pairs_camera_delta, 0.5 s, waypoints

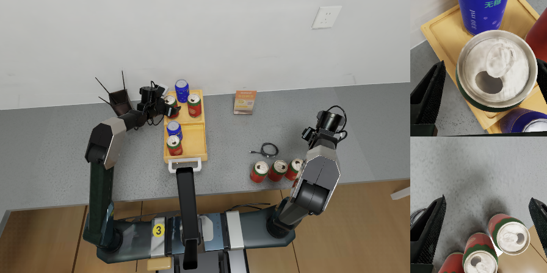R 442 8 885, 42 -5 91, 79 52 -33, 81. L -161 -150 1042, 40 -33 86, 88 41 -25, 87. Camera 978, -2 -51 -86

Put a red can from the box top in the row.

R: position x=+0 y=+0 z=+0 grip=+1 | L: position x=+0 y=-1 z=+0 grip=-41
